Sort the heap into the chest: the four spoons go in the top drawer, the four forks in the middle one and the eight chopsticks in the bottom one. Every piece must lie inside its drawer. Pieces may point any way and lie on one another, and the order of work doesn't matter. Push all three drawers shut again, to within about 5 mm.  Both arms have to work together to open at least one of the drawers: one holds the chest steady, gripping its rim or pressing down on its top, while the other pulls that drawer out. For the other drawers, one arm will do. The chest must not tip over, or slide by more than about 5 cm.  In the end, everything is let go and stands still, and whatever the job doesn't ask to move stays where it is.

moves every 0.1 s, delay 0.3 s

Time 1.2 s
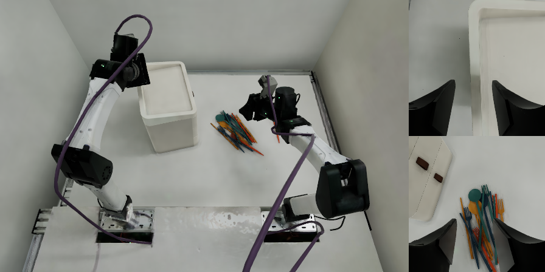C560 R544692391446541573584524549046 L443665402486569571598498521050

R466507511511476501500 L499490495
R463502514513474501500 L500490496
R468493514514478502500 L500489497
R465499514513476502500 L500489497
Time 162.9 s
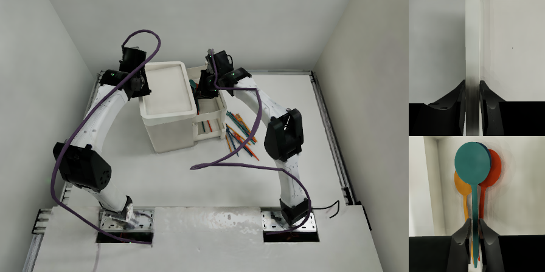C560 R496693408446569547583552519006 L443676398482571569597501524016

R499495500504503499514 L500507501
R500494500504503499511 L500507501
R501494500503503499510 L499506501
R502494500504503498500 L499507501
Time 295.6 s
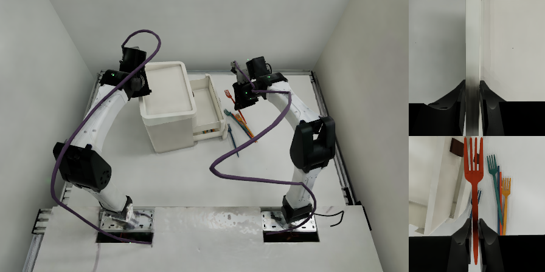C560 R537700398460582542586518547006 L443676398482570569597501524016

R466501514489513510495 L501506501
R459506508490510508495 L501506501
R453510500491508506495 L500506501
R450515495493506503495 L500506501
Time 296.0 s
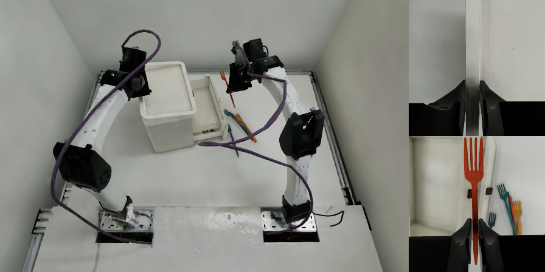C560 R529688413454576547589534532006 L443676398482570569597501524016

R453519493494506501495 L500506501
R460522494495506499495 L501506501
R465531498497506499495 L501506501
R469540501498506499495 L501506500
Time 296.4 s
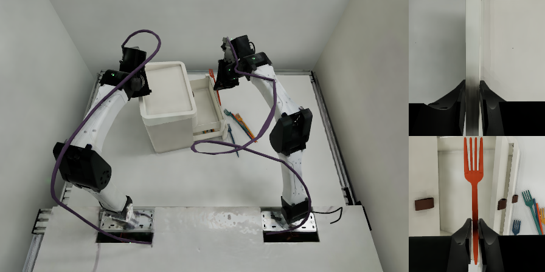C560 R514687412450575545587542527006 L443676398482570569597501524016

R477541504498506498495 L500506500
R483544505499506498495 L500507501
R486540508501505499495 L500506501
R488542508501505499495 L501506500
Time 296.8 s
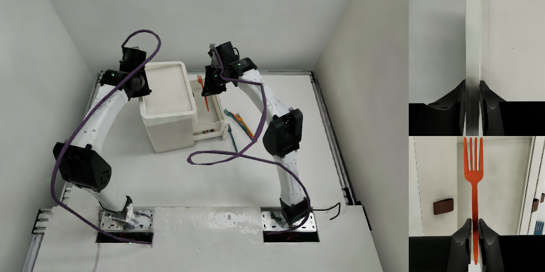C560 R503692408450576542587543526006 L443676398482570569597501524016

R490534507501504500495 L501506500
R490526509503504501495 L501506501
R492524508503504501495 L500506501
R494525507502504500495 L500506501
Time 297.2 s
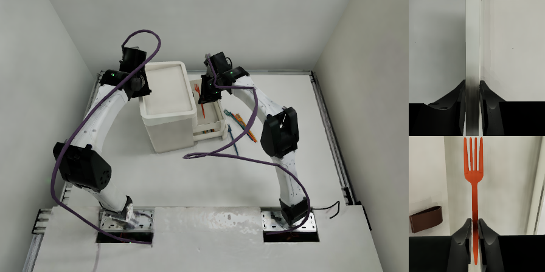C560 R500702407452578541588542523006 L443676398482570569597501524016

R494522506501504500495 L500506501
R494518506502503500495 L500506501
R494520505501503500495 L501506501
R495524503500503499495 L501507501
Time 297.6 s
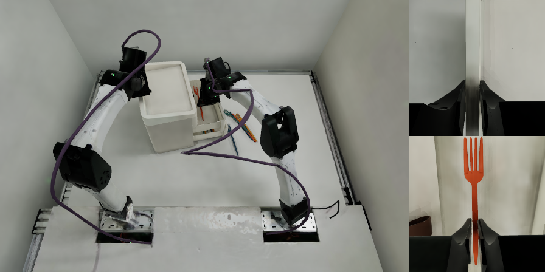C560 R499706408452577542588542523006 L443676398482570569597501524016

R496523502500503499495 L501506501
R496520503500503499514 L500506501
R497518503500503499511 L500506501
R497516503500503499509 L501506501
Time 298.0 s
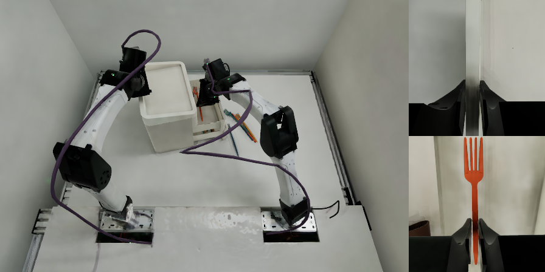C560 R498708408451576543587543524006 L443676398482570569597501524016

R498516503500503498500 L501506500
R498516503500503498500 L501506500
R498516502500503498500 L500506501
R498516502500503498500 L500506501
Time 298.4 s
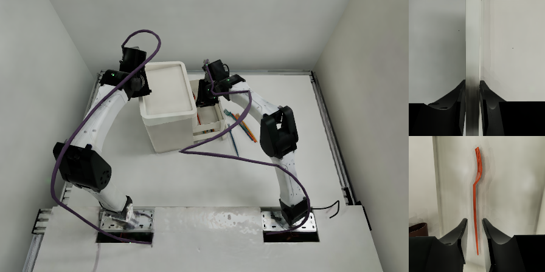C560 R498708408451576543587543524017 L443676398482570569597501524016

R498516502499503498500 L500506500
R498516502499503498500 L501506501
R498516502499503499500 L501506500
R498516502499503499500 L501506500
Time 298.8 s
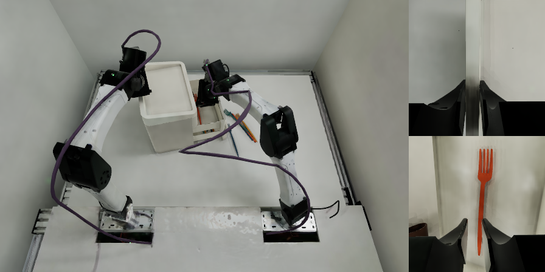C560 R498708408451576543587543524017 L443676398482570569597501524016

R498516502499503499500 L500506501
R498516502499503498500 L500506501
R498516502499503499500 L500506501
R498516502499503498500 L501506501
R498516502499503498500 L501506500
R499516501499502498500 L501506500
R499516501 L500506501
R499516501 L500506501
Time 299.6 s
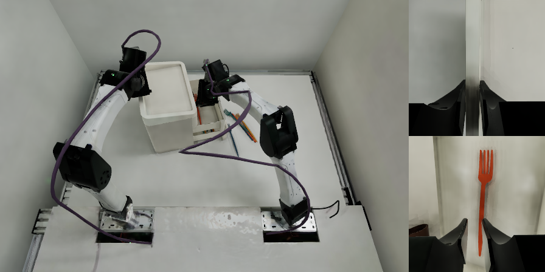C560 R498708409451576544587543523017 L443676398482570569597501524016

R499516501 L500506501
R499516501 L501506500
R499516501 L501506500
R500513501 L501506500
R500507501 L500506501
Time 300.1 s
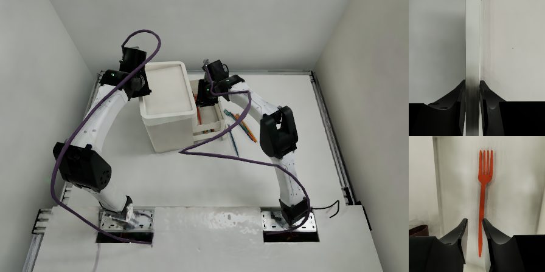C560 R498709409452576544588542523017 L443676398482570569597501524016

L500506501
R500498501 L500506501
L501506500
L501506500
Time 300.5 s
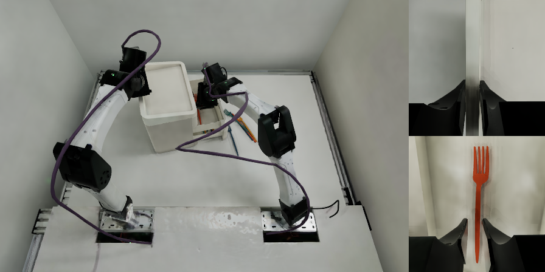C560 R497713409453577543588541522017 L443676398482570569597501524016

R502483501 L501506501
R504466502 L500506501
R511450504 L500506501
R518437506 L500506501
R534446506 L501506500
R550461506497500498500 L501506501
R560482504495499497500 L501506501
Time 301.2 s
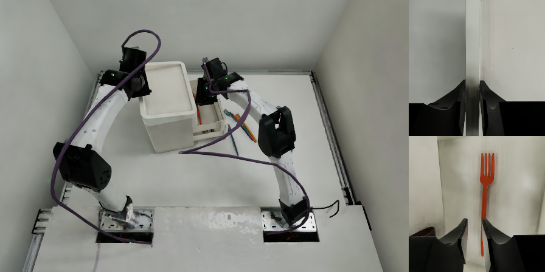C560 R497704410452576545588542522017 L443676398482570569597501524016

R560491502495498497500 L500506501
R550491499497496498500 L500506501
R542494486498494498500 L500506501
R538497476499494496500 L501506501
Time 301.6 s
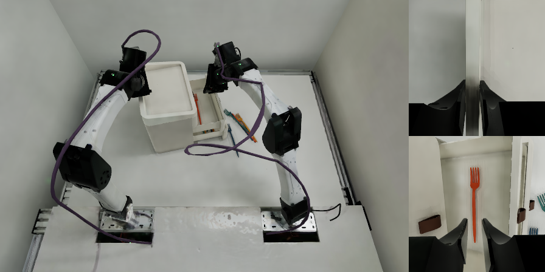C560 R510693415455576547589541518017 L443676398482570569597501524016

R534497469500493496500 L501506500
R525491469504494496500 L501506500
R517489470506494497500 L500506501
R514495468506495495500 L500506501
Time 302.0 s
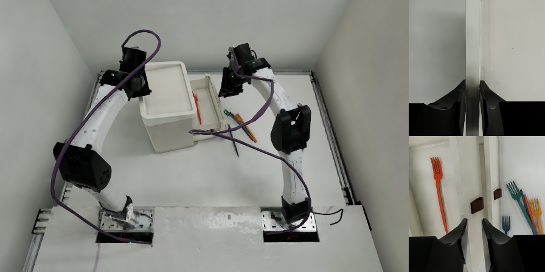C560 R524700413460582540592538514017 L443676398482570569597501524016

R510492479507496496500 L500506501
R510496479506496495500 L501506501
R508499477506496495500 L501506501
R510505468505496493500 L501506500
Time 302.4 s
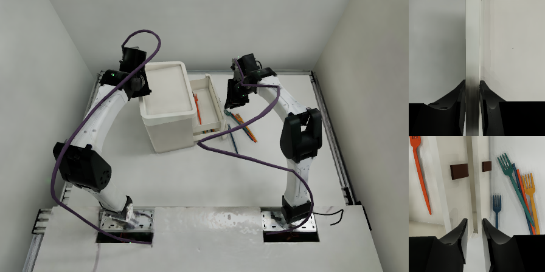C560 R530704401462585536593534517017 L443676398482570569597501524016

R508498476505497495500 L500506501
R508497478506497494500 L500506501
R508499479506497494500 L500506501
R512507469504497492500 L501506500
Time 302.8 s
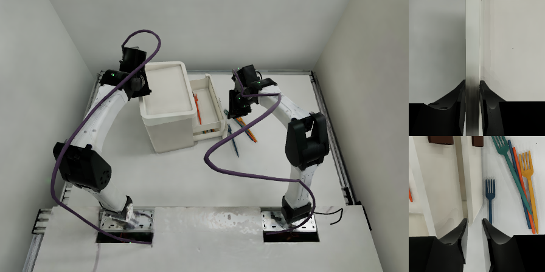C560 R533710392467588534594528518017 L443676398482570569597501524016

R509503476503497494500 L501506500
R507505483504497495500 L501506501
R506506490505498496500 L500506501
R507511488505498496500 L500506501
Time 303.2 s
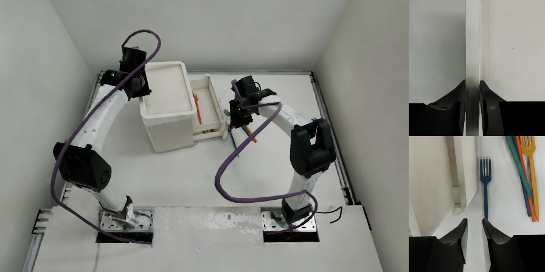C560 R534714384472590534595523519017 L443676398482570569597501524016

R506508488504498497500 L500506501
R503504496505498499500 L501506501
R501500502506498500500 L501506501
R500499505506499501500 L501506500
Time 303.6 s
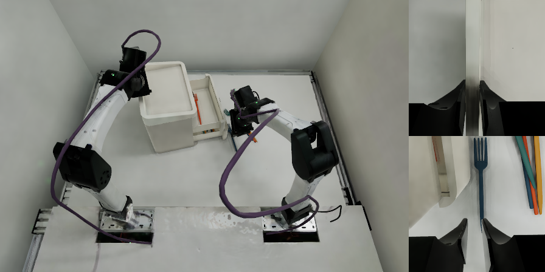C560 R537722377477592532596517520017 L443676398482570569597501524016

R500499504505498500500 L500506501
R501499503504498500500 L500506501
R501500502503498500500 L500506501
R501502501 L501506501
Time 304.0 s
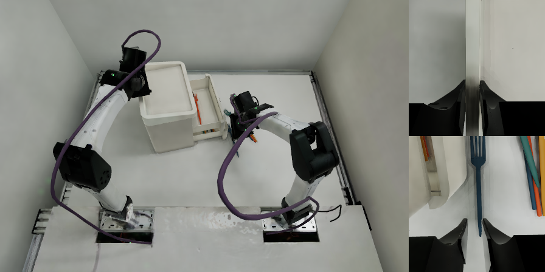C560 R537726376477591534596516521017 L443676398482570569597501524016

R502504500 L501506500
R502502500 L501506500
L500506500
L500506501
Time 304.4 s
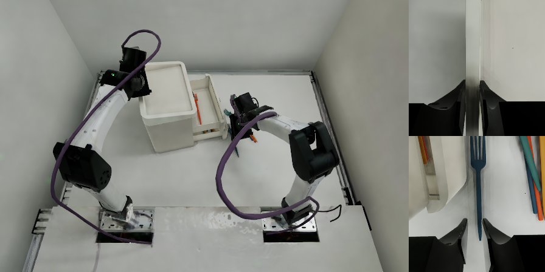C560 R537727376477591535596517521017 L443676398482570569597501524016

R502500499 L500506501
R502500498 L501506500
R502500499 L501506500
L501506501
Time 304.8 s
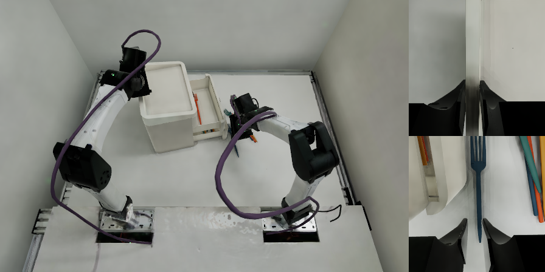C560 R537727377476590536596517522017 L443676398482570569597501524016

L500506501
L500506501
L500506501
L500506501
L501506500
L501506500
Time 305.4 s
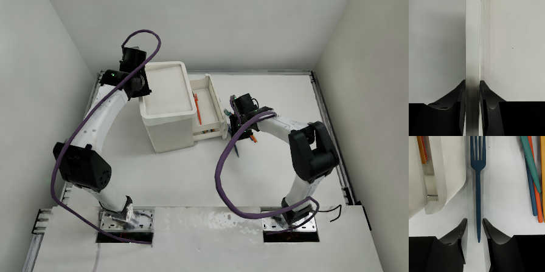C560 R537728377476590536596516523017 L443676398482570569597501524016

L501506500
L500506501
L500506501
L500506501
L501506500
L501506500
L501507500
L500506501
R501502499 L500506501
R501505499 L500506501
R501506498 L500506501
R501508499 L501506501
R500509501 L501506501
R499509503 L501506500
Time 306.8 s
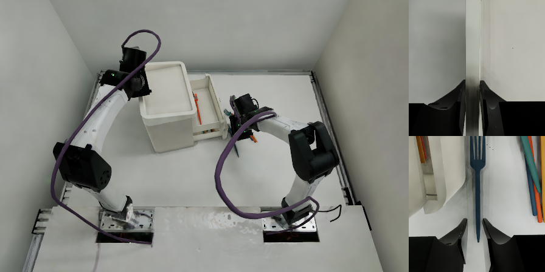C560 R537728376477591536596516523017 L443676398482570569597501524016

R498510504 L500507501
R498511504 L500506501
R499512504 L500506501
R499514503 L501506500
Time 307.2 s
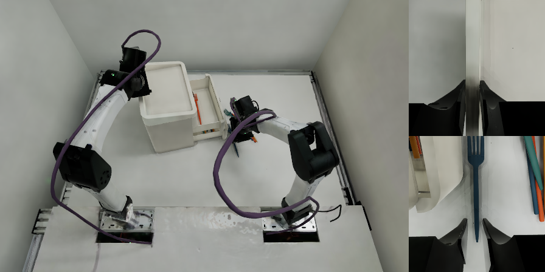C560 R538730375477591535596516523017 L443676398482570569597501524016

R499515503 L501506500
R499514502 L501506501
R499514503 L500506501
R499514503 L500506501
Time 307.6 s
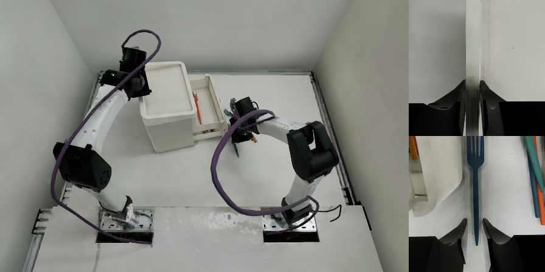C560 R538731375477590536596516523017 L443676398482570569597501524016

R498513503 L501506501
R499515503 L501506500
R499515503 L501506500
R499514503 L500506501
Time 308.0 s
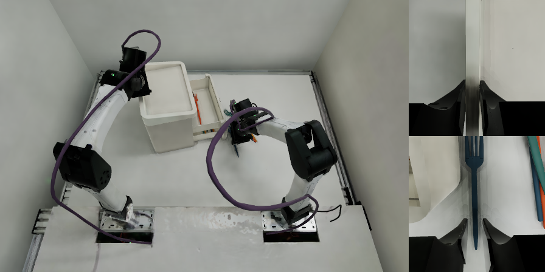C560 R538734375477590536596516523017 L443676398482570569597501524016

R499514502 L500506501
R499514502 L500506501
R499514502 L501506501
R499514501 L501506500
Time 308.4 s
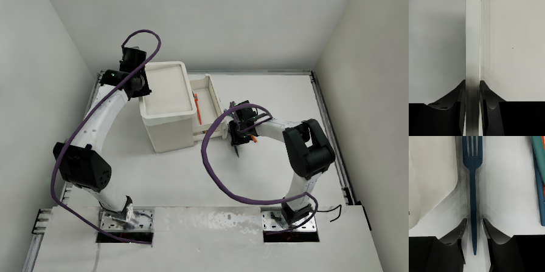C560 R538736375477591536596516523017 L443676398482570569597501524016

R500514499 L501506500
R500500500500500500500 L501506501
R500500500 L500506501
L500506501
